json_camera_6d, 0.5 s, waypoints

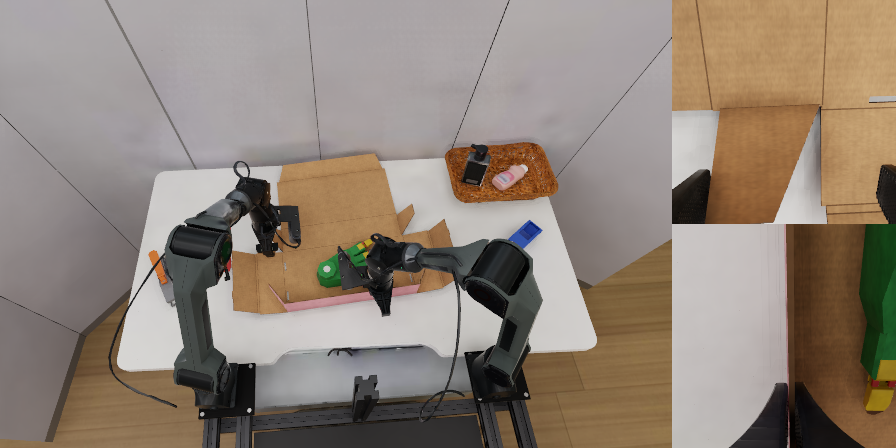R 104 170 1034, 3 47 88, -14 -87 47, 2. L -182 40 1122, 1 52 85, 15 84 -52, 90. Camera 1051, -2 -48 -88
{"right": {"position": [0.104, 0.170, 1.034], "rotation": [-0.989, 0.140, -0.040, -0.143, -0.870, 0.473], "gripper": 0.002}, "left": {"position": [-0.182, 0.040, 1.122], "rotation": [0.988, -0.136, 0.067, 0.151, 0.843, -0.516], "gripper": 0.090}}

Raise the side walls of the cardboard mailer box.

{"right": {"position": [0.103, 0.179, 1.044], "rotation": [-0.990, 0.136, -0.036, -0.136, -0.864, 0.484], "gripper": 0.000}, "left": {"position": [-0.176, 0.064, 1.094], "rotation": [0.989, -0.139, 0.055, 0.148, 0.860, -0.489], "gripper": 0.091}}
